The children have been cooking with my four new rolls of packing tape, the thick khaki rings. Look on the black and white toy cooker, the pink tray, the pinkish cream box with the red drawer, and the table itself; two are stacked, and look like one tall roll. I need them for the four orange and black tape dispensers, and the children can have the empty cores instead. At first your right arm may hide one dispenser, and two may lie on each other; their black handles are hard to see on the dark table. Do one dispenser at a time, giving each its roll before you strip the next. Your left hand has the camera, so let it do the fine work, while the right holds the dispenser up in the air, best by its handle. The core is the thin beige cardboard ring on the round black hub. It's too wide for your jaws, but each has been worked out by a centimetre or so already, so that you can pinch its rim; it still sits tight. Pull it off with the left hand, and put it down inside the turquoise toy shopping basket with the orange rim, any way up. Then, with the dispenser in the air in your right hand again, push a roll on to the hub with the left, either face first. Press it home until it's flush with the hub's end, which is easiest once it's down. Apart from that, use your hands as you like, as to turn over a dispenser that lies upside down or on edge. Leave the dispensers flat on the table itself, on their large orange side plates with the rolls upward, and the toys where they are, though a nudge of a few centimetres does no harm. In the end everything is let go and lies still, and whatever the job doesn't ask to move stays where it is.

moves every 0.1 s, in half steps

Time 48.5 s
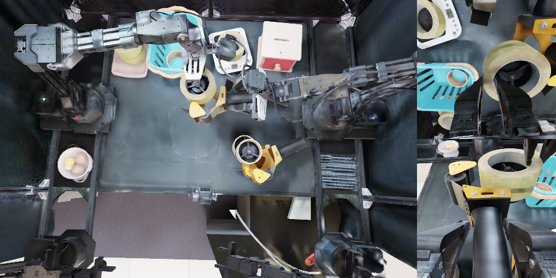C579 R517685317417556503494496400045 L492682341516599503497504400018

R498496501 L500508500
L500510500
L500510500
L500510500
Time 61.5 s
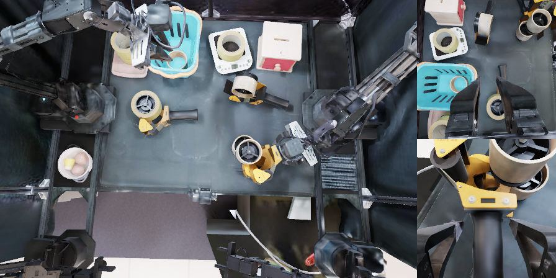C579 R562717279446581477540500408064 L475657339561579500501499400025

R497500503
R499500502
R497498505499506498467
R497498505500504500467
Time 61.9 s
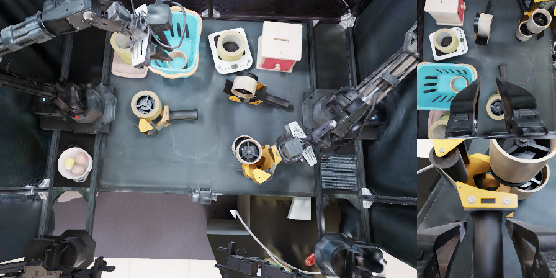C579 R562718279446581477540500408048 L475657339561579500501499400025

R497498505500504500479
R499498502498502501490
R498498501498502501490
R498498501498502501490
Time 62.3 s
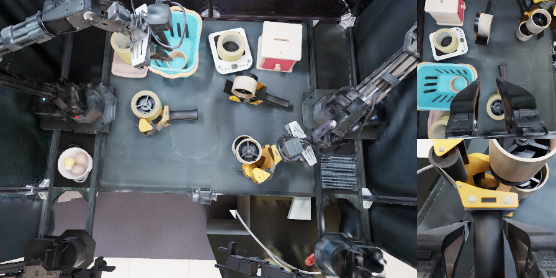C579 R562718279446581477539500408043 L475657339561579500501499400025

hold
hold
hold
hold
hold
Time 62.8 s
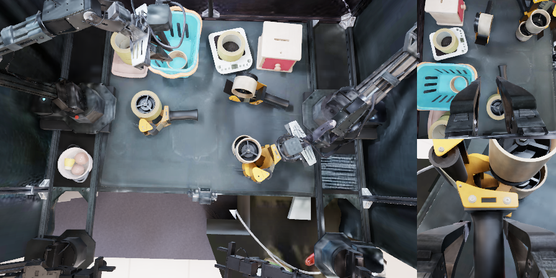C579 R562718279446581478538500407043 L475657339561579500501499400025

hold
hold
R493468496500498500507
R483440492
R476420488
